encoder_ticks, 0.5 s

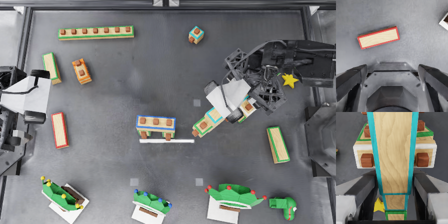R joints -17 -7 33 -5 64 -53, 98 -187 122, 5 -3 -100, 77 63 2, 31. L joints -1 -39 40 0 81 0, -1 276 213, -1 -13 -99, -100 0 1, 56. Camera -156 -1 806, 29 0 -96, 0 -100 0
1859,1972,2420,1990,2781,1442,31,2041,1605,2506,2047,2965,2050,56

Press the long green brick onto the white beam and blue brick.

1861,1962,2422,1995,2798,1435,0,2041,1605,2506,2047,2965,2050,57
